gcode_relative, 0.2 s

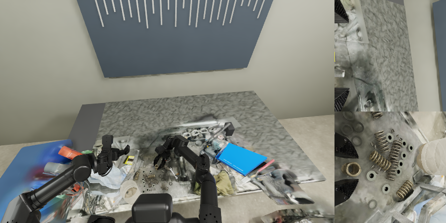R 471 7 42, -41 49 -77, 76 64 0, 37. L 478 228 364, 81 -10 -58, -15 -99 -3, 105. Camera -83 -59 1214, 70 -3 -71, -6 -100 -2

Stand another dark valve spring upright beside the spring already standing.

T1 G91 G1 X-0.4 Y0.1 Z12.3 A0.0 B-4.2 C4.8 S37.5
